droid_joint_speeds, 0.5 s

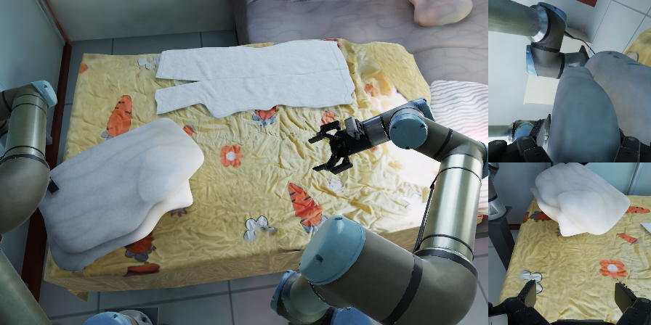R joints 57 -87 101 -68 -51 39, 462 -244 269, -4 78 -62, 100 7 2, 88. L joints 112 -50 68 -39 -107 75, 389 514 184, -72 -60 -33, 15 33 -93, 71. Camera -4 -6 1125, 46 -4 -89, -3 -100 3

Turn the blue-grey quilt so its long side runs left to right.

[0.06, 0.21, -0.05, 0.12, 0.10, 0.37, 0.00, -0.13, 0.14, -0.25, 0.12, 0.12, 0.03, 0.64]
